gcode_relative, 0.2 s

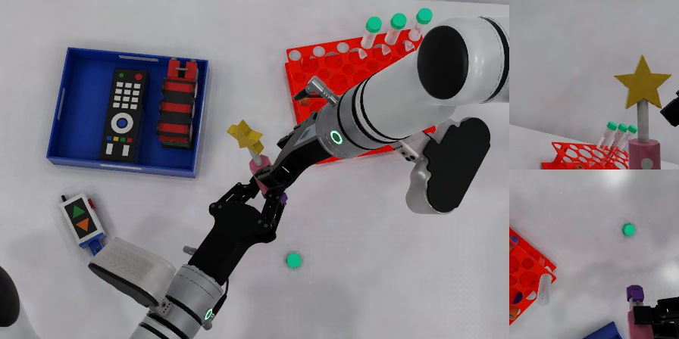R 376 5 238, 5 40 -91, -82 54 19, 41. L 365 15 168, 82 -53 -19, -39 -78 48, 24. Camera 172 31 932, 27 0 -96, 0 -100 0

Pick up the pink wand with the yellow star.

T1 G91 G1 X1.0 Y3.4 Z-9.9 A0.0 B0.0 C0.0 S41.6
T2 G91 G1 X-0.2 Y0.0 Z-0.5 A0.0 B0.0 C0.0 S0.0
